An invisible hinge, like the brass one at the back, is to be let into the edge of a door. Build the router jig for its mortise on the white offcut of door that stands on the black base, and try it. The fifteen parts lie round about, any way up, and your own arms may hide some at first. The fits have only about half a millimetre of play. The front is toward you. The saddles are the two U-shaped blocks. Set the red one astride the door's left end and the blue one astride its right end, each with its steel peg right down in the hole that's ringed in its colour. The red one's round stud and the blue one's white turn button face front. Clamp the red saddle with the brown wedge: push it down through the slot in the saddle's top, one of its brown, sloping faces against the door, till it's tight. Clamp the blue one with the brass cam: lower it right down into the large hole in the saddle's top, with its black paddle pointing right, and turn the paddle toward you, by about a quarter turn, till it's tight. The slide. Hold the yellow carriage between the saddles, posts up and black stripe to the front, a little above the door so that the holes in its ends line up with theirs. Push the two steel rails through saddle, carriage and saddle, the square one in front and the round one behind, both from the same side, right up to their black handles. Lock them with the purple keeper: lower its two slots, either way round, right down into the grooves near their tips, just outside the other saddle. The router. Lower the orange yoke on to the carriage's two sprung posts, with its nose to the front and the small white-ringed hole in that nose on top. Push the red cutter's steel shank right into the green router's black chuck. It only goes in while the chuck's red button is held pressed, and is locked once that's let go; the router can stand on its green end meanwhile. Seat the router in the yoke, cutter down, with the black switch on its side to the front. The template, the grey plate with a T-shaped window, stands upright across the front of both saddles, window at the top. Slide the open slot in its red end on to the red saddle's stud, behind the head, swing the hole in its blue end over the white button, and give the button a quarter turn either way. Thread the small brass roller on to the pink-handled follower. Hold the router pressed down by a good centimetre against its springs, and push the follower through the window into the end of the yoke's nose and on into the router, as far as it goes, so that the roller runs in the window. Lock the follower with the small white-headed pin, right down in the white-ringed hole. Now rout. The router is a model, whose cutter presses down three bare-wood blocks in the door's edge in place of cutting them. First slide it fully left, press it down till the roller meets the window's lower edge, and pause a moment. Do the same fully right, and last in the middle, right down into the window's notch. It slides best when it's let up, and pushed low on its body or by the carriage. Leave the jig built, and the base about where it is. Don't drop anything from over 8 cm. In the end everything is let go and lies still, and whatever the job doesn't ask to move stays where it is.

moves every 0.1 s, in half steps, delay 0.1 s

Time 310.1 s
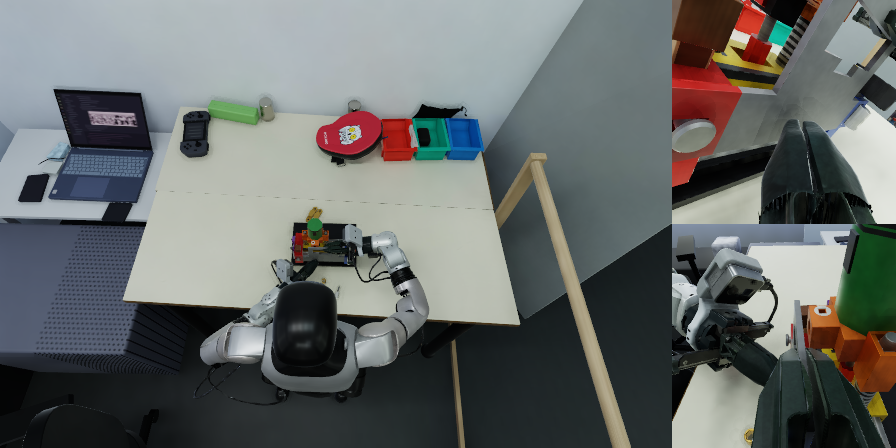C562 R498744361404527500501501600004e558734315 L494760358566500575565451442000e432749292

L496498504
L496498504
L496498504
hold
hold
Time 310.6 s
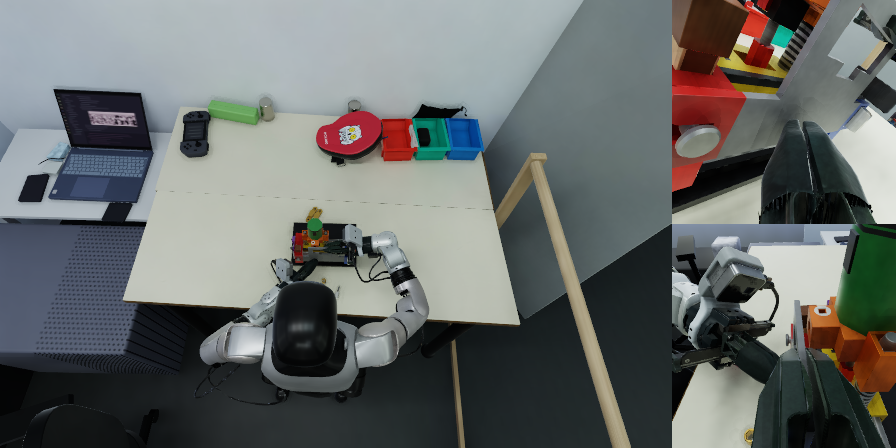C562 R498744361404527500501501600004e558734315 L494759359566500575566451442000e432749292

hold
R500500500500500500514
R500500500500500500509
R500500494498496500505
R500500490498494500500
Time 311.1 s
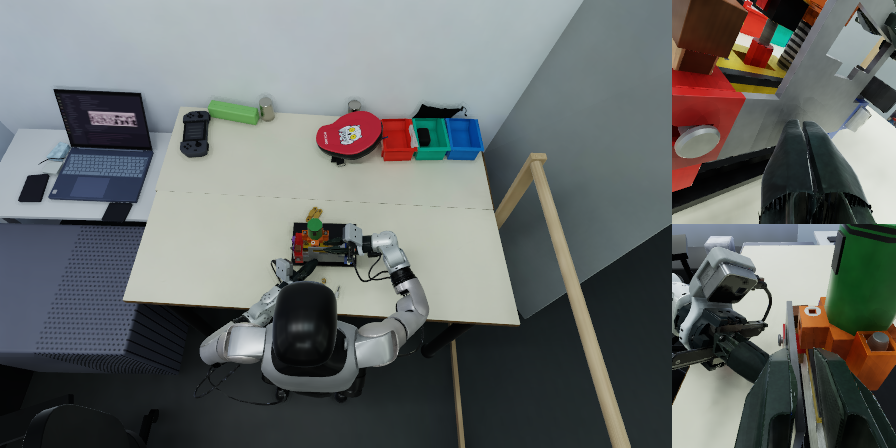C562 R498744363404527503503500600014e558734315 L494759359566500575565451442000e432749292

R500502492
R500502496
hold
hold
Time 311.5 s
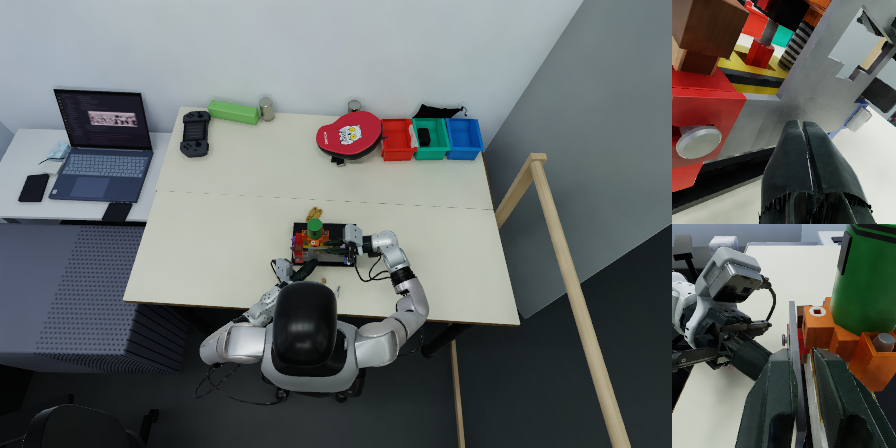C562 R498744362404527501501500600013e558734315 L494759359566500575566451442000e432749292

hold
hold
R518486499
R536472498
R542470498500504502500
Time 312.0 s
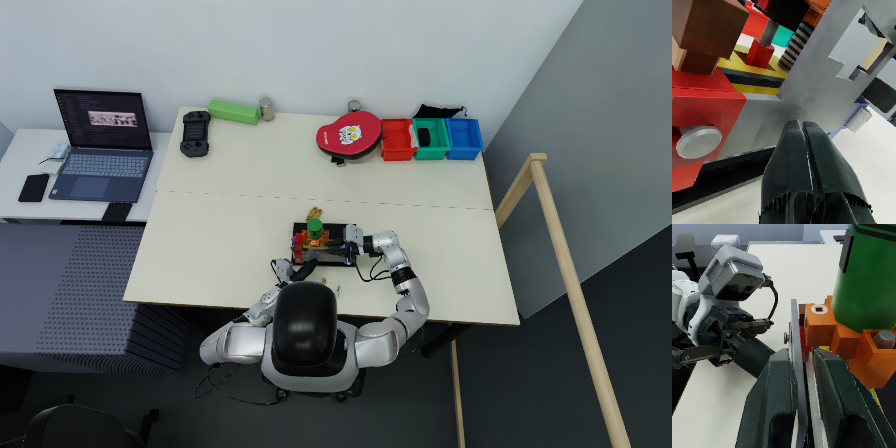C562 R500744362404528501501500600013e558733315 L494759359566500575566451442000e432749292

R532474495500506504500
R524482493500506504500
R520486495500506504500
R518488497500506504500
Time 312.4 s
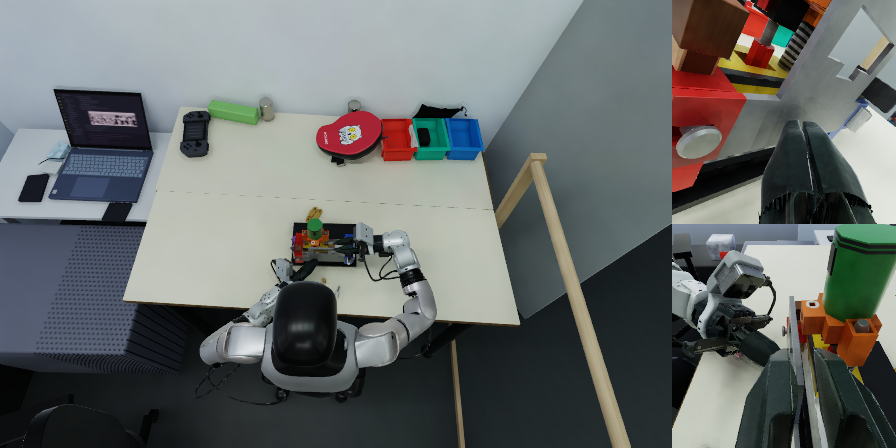C562 R506740361404528504503499600013e562731313 L494759359566500575565451442000e432749292

R518490497498506504500
R518490497498506502500
R518492497500506502500
R512494497
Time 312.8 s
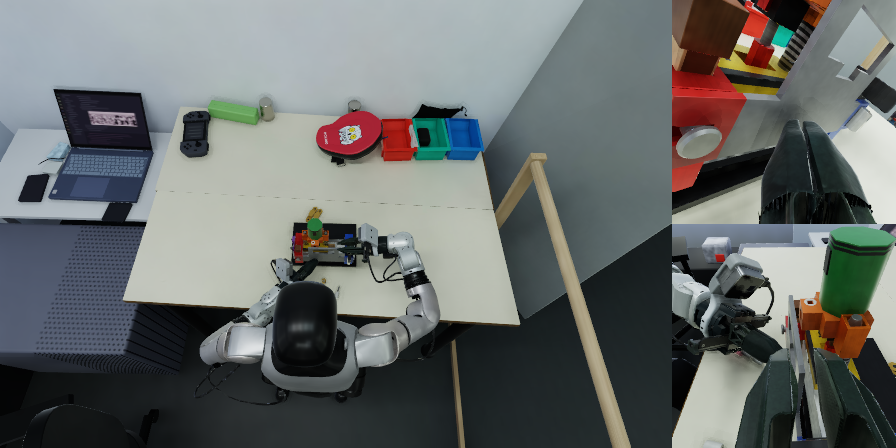C562 R509739361404527506506499600013e563731311 L494759359566500575565451442000e432749292

R506494500
R504494500
R504496500
R504496500
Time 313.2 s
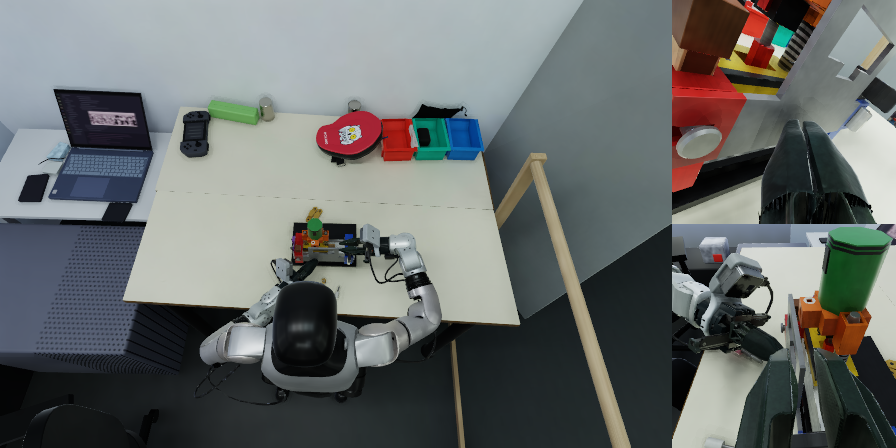C562 R509739360404527507507499600013e564731310 L494759359566500575565451442000e432749292

R504496500
hold
hold
hold
